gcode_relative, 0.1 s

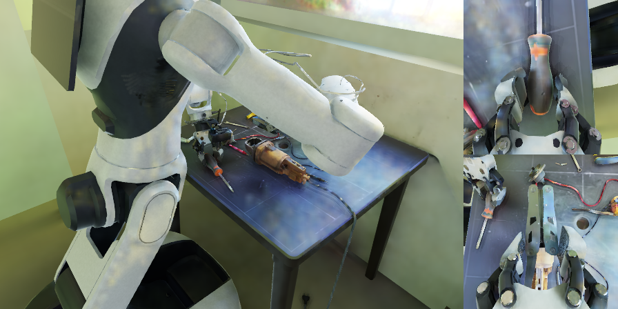R 357 -103 157, -4 77 -64, 100 5 1, 50. L 192 26 21, -9 -44 -89, -98 21 0, 39. Camera -336 -725 649, 53 65 -55, 77 -64 0

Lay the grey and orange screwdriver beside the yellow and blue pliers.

T1 G91 G1 X0.0 Y0.0 Z0.0 A0.0 B0.0 C0.0 S9.5
T2 G91 G1 X-0.3 Y0.3 Z6.9 A0.1 B0.1 C0.0 S0.0
